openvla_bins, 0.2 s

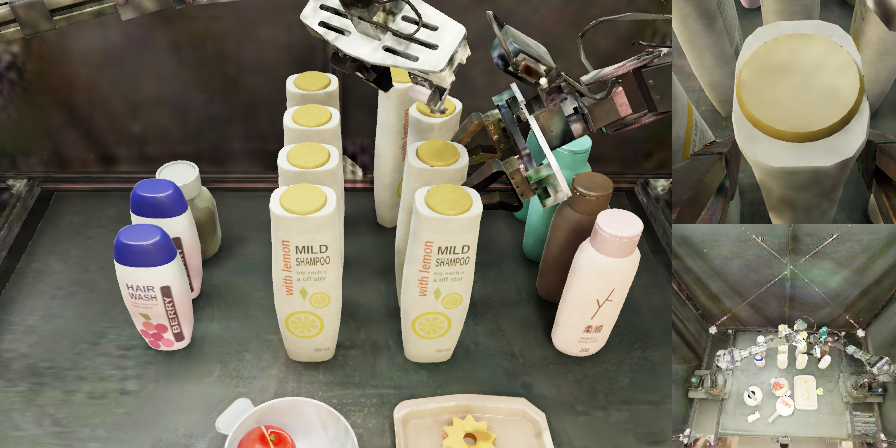R 106 -36 648, -86 41 29, -4 -63 77, 48. L 72 -129 631, 40 29 87, -76 -43 49, 51. Camera 577, -1 -75 -66

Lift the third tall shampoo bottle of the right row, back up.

132 126 126 128 128 128 229 128 128 128 128 128 128 255
